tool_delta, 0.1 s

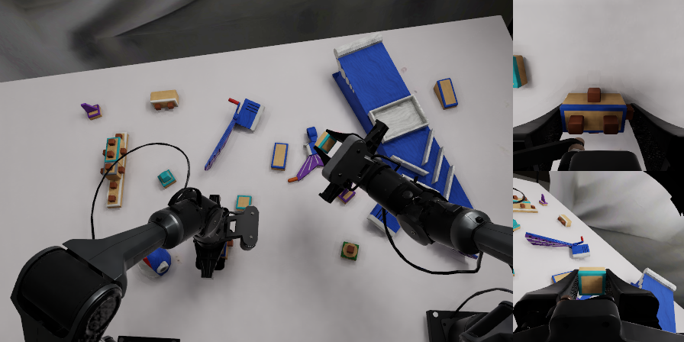R 62 669 357, -58 35 74, 63 -38 67, 31. L -164 825 211, -2 100 -1, -5 -1 -100, 74. Camera 843, -9 91 41, 99 10 0

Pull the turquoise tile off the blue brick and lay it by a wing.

R500500500500500500469 L499499503500500499459
